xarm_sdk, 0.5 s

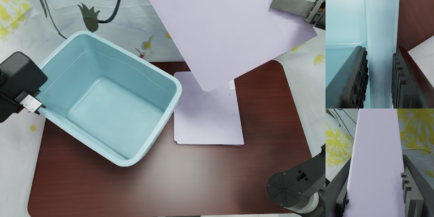R 583 -213 456, 61 78 -16, 60 -58 -55, 19. L 481 339 227, 0 0 -100, -82 57 0, 14. Camera 274 17 693, 39 -3 -92, -2 -100 2
right.set_servo_cartesian([583.0, -212.6, 456.0, -106.6, -55.1, -24.3])
right.set_gripper_position(203)
left.set_servo_cartesian([481.2, 338.7, 226.7, 179.9, 0.3, -124.5])
left.set_gripper_position(152)

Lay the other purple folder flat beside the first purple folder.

right.set_servo_cartesian([551.5, -380.7, 296.9, -100.6, -33.2, -44.0])
right.set_gripper_position(0)
left.set_servo_cartesian([481.1, 338.7, 226.7, 179.8, 0.2, -124.5])
left.set_gripper_position(0)
